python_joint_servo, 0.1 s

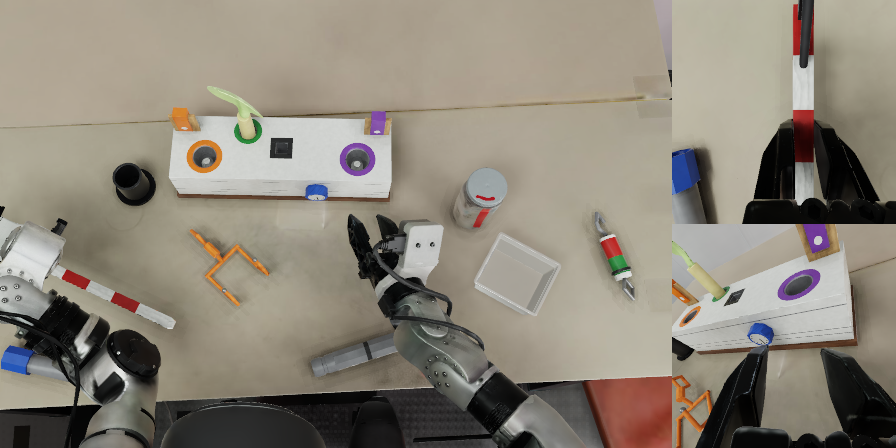R joints -21 -50 43 -15 79 -6 -23, 341 -91 75, 88 36 -31, 18 -86 -47, 38. L joints -52 17 58 7 -50 81 84, 293 353 57, 19 45 -87, 92 -39 0, 14. Camera 79 -54 924, 29 0 -96, 1 -100 0
right.servo_j([-0.372, -0.866, 0.753, -0.269, 1.370, -0.111, -0.400])
right.gripper.move(0.038)
left.servo_j([-0.903, 0.297, 1.015, 0.122, -0.881, 1.414, 1.462])
left.gripper.move(0.014)

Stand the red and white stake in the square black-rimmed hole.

right.gripper.move(0.039)
left.servo_j([-0.902, 0.300, 1.021, 0.116, -0.885, 1.421, 1.464])
left.gripper.move(0.000)
